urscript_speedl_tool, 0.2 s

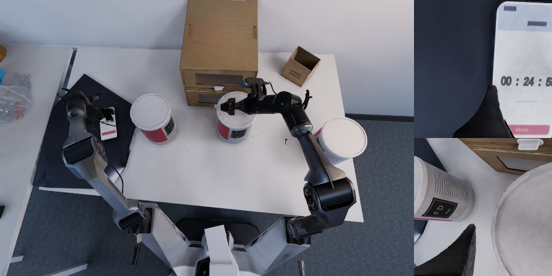R 74 728 386, -61 71 34, 79 53 30, 99. L -492 913 422, -2 99 10, 97 -1 23, 61. Camera 958, -3 94 34, 100 3 0

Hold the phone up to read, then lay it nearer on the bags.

speedl(in_tool([0.000, -0.004, 0.000, 0.03, 0.05, 0.00]), a=5) # right
rq_move(0) # right
speedl(in_tool([-0.001, -0.009, 0.022, -0.01, -0.04, -0.03]), a=5) # left
rq_move(0) # left
